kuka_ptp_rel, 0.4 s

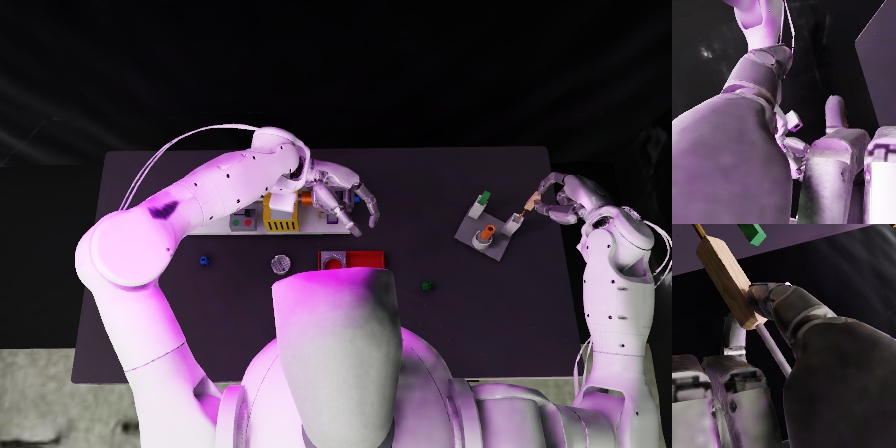R joints 2 -53 110 97 -98 36 -7, 457 -431 215, 28 46 -84, -85 52 0, 12, tips -44 -84 196, -44 -103 196, -28 -77 98, -6 -78 91, 12 -85 82. L joints 122 -22 -42 82 -16 41 16, 366 -45 309, -84 -42 -34, 54 -55 -64, 42, tips -50 72 198, -49 122 198, -26 79 99, -6 81 93, 13 87 83. Camera 22 17 1262, 35 -1 -94, -3 -100 0

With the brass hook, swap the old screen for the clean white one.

R: GRIP(0.0)
L: PTP_REL {A1 4.44, A2 -0.65, A3 -2.26, A4 -0.86, A5 -10.75, A6 4.82, A7 0.87}
L: GRIP(44.1)
